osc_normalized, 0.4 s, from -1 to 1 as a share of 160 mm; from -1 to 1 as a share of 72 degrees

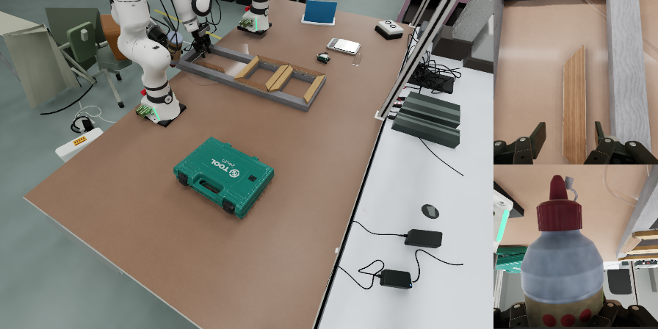R -70 -275 203, 91 -10 -41, 11 99 0, 68. L -80 -29 85, 31 1 -95, 3 -100 0, 60. Camera 876 -1126 869, -31 51 -80, 86 51 -1

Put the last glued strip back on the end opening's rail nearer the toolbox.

[0.000, 0.000, 0.000, 0.000, 0.000, 0.000, 0.34, 0.040, 0.000, -0.087, 0.000, -0.002, 0.000, -0.34]
